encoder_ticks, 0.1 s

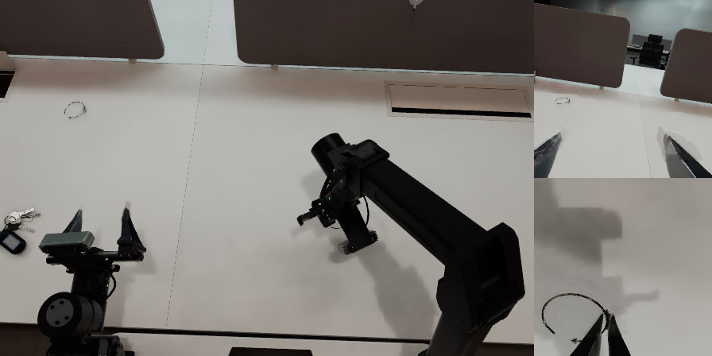R joints 30 107 83 -63 -5 -177, 302 -109 63, -5 10 -99, -46 88 11, 4. L joints 1 1 4 1 -2 -7, 244 312 199, 100 5 3, 5 -99 14, 86. Camera -2 17 875, 44 0 -90, 3 -100 1
2390,3271,2995,1331,1987,36,4,2063,2059,2097,2064,2027,1967,86

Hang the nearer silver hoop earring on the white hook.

2389,3268,2998,1329,1987,43,0,2063,2059,2097,2064,2027,1967,86
